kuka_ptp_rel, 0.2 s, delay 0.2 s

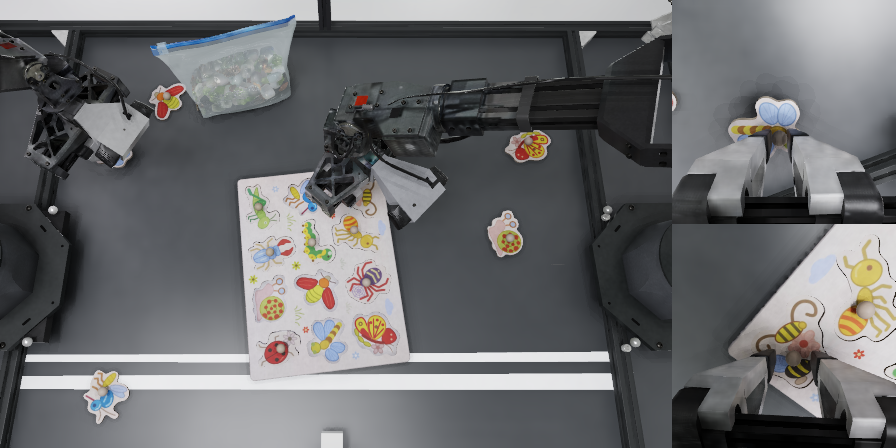R joints -19 32 0 1 61 -155, 133 -37 20, -3 -2 -100, -73 68 1, 27. L joints 55 -6 52 0 45 82, 188 334 40, -1 2 -100, -89 46 2, 11. Camera -130 -13 704, 29 1 -96, 0 -100 -1

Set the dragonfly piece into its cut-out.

R: PTP_REL {A1 0.21, A2 -4.09, A3 3.90, A4 0.15, A5 0.30, A6 8.75}
R: GRIP(31.6)
L: PTP_REL {A1 -12.23, A2 1.88, A3 -3.98, A4 -0.01, A5 2.53, A6 -11.50}
L: GRIP(0.0)
